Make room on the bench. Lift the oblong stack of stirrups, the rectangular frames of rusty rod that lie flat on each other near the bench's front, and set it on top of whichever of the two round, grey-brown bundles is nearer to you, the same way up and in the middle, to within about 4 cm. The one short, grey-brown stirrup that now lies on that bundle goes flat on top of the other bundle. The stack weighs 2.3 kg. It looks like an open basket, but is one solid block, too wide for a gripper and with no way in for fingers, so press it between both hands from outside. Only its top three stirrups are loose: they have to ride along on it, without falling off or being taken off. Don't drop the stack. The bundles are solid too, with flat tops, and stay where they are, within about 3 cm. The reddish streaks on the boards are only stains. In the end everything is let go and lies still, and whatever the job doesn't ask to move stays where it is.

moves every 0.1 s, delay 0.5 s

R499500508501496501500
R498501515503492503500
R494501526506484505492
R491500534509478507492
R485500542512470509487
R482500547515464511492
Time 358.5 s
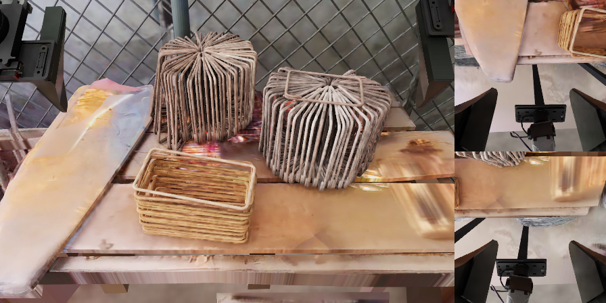C543 R574561340501587550600500498087 L438562342503588547600498498087

R479500550519461512488
R477499551521459513492
R474500550523459514487
R473501548524459515492
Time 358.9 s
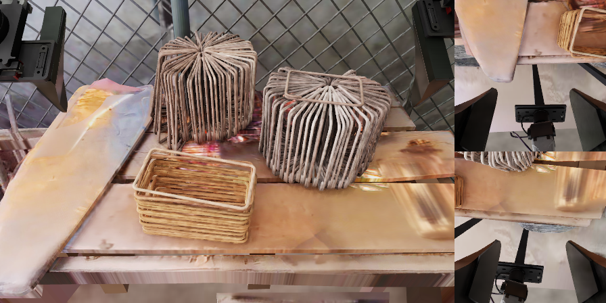C543 R573564347488586550599506513077 L438562342503588547600498498087

R471504546526459516488
R469505544527460516492
R469504538527464516489
R468503533525468515494
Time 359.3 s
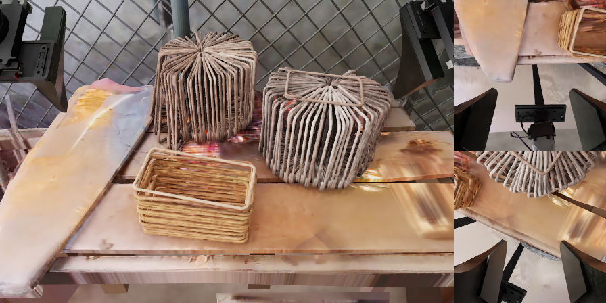C543 R568569361460576551587514547062 L438562342503588547600498498087

R471500525523474514493
R472497520520478513500
R476494513516483511500
R480492510512487509500
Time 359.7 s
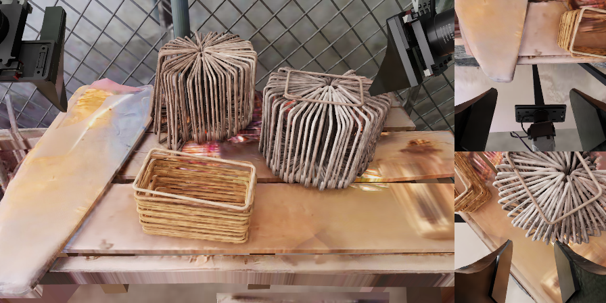C543 R562577374433560543562514577048 L438562342503588547600498498087

R485489503508492507500
R489487499505495506500
R490488497503496505500
R491489497502497505500
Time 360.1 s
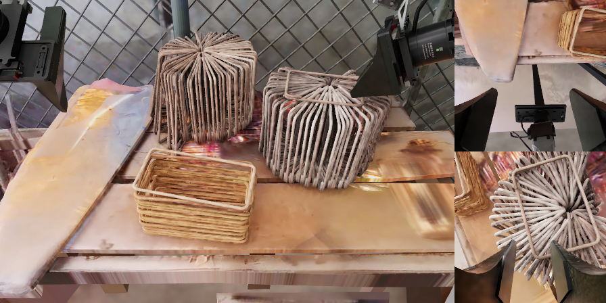C543 R557581381420547536544506590042 L438562342503588547600498498087

R491489497502497505500
R491489496501497505500
R491489496501497505500
R491489496501498506500
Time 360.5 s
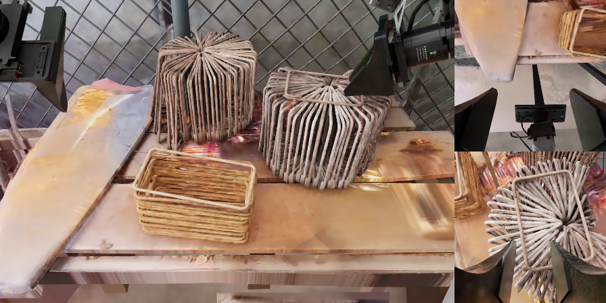C543 R556581383417544535540501592042 L438562342503588547600498498087

R491489496501498506500
R491489496500498506500
R491490495500498506500
R491490495500498505500
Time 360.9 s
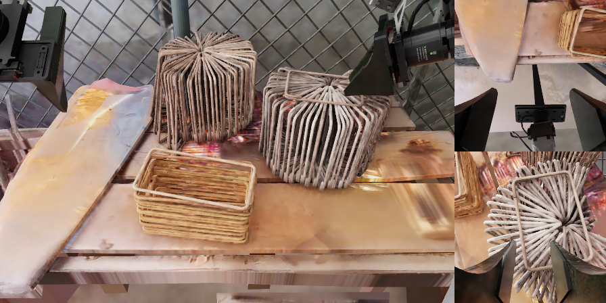C543 R556581383417544535539500592042 L438562342503588547600498498087

R491490496500498505500
R491490495500498505500
R491490495500498505500
R491490496500498505500
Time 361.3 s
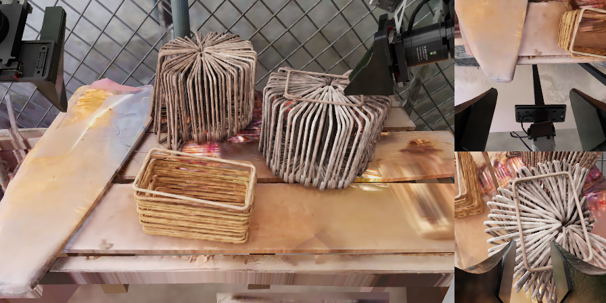C543 R556581383417543535539500592042 L438562342503588547600498498087

R491490496500498505500
R491490496500498505500
R491490496500498505500
R491490496500498505500
R492490496500498505500
R494492496500499504500
R496494497
R497495497
R498496497
R498496497
R498496497
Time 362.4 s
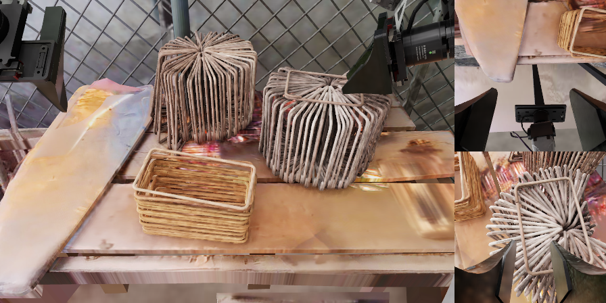C543 R554579383415540535538500593042 L438562342503588547600498498087

R497500495500499501500
R495505493
R495512492
R495516492
R496511496504499499500
R497507498505499498500
R498505499505499498500
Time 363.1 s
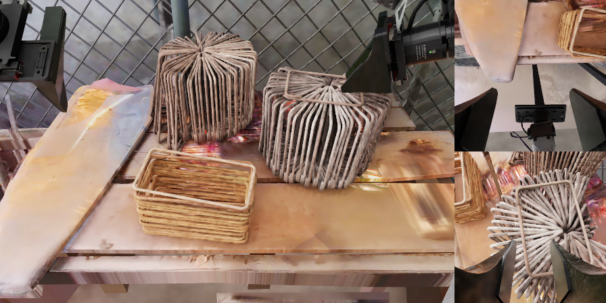C543 R553581382414540533537503593042 L438562342503588547600498498087

R499506499505499499500
R499510498503499499500
R500514498
R501517497
